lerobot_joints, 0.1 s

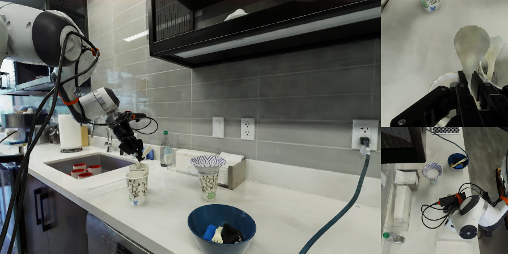R joints 19 23 25 -98 -47 94 -51, 543 248 158, 20 -63 -75, -94 -34 4, 13. Camera 113 -433 359, 74 67 -9, 67 -74 -1
{"j1.pos": 18.5, "j2.pos": 23.3, "j3.pos": 24.9, "j4.pos": -98.3, "j5.pos": -46.7, "j6.pos": 94.4, "j7.pos": -51.3, "grip.pos": 15}

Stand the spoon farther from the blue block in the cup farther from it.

{"j1.pos": 22.9, "j2.pos": 30.6, "j3.pos": 23.3, "j4.pos": -93.9, "j5.pos": -51.9, "j6.pos": 92.2, "j7.pos": -45.1, "grip.pos": 0}
